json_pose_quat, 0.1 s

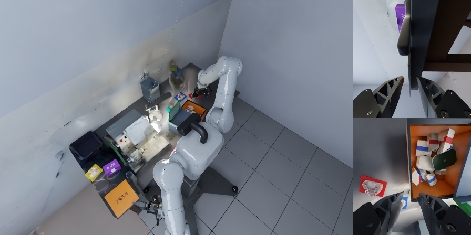R 347 -438 160, 18 12 -98, -13 99 10, 31. L 117 406 1, 84 54 -1, -1 -1 -100, 24. Camera -181 348 1260, 38 -41 -83, -72 -69 1
{"right": {"position": [0.347, -0.438, 0.160], "rotation": [0.095, -0.058, 0.992, 0.056], "gripper": 0.031}, "left": {"position": [0.117, 0.406, 0.001], "rotation": [0.617, -0.623, 0.341, -0.340], "gripper": 0.024}}

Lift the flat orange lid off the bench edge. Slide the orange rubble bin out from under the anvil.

{"right": {"position": [0.315, -0.436, 0.127], "rotation": [0.153, -0.078, 0.983, 0.062], "gripper": 0.030}, "left": {"position": [0.126, 0.415, 0.003], "rotation": [0.619, -0.622, 0.339, -0.339]}}
